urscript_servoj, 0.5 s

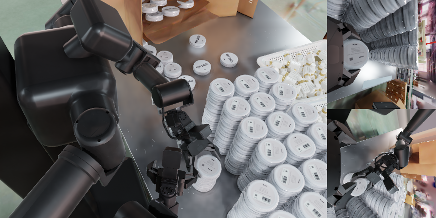R joints 84 -40 -45 -154 -28 11 39, 185 -209 220, 41 71 -57, 87 -49 0, 107. L joints -39 14 -74 -109 47 48 15, 313 -230 131, 29 -77 -57, -94 -35 0, 89. Camera 16 -551 1016, 22 56 -80, 93 -35 1
servoj([1.4582, -0.6968, -0.7850, -2.6858, -0.4803, 0.1862, 0.6738]) # right
rq_move(0) # right
servoj([-0.6813, 0.2436, -1.2854, -1.9037, 0.8133, 0.8418, 0.2657]) # left
rq_move(42) # left

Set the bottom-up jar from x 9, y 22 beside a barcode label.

servoj([-0.6730, 0.2487, -1.2932, -1.8961, 0.8011, 0.8245, 0.2632]) # left
rq_move(0) # left
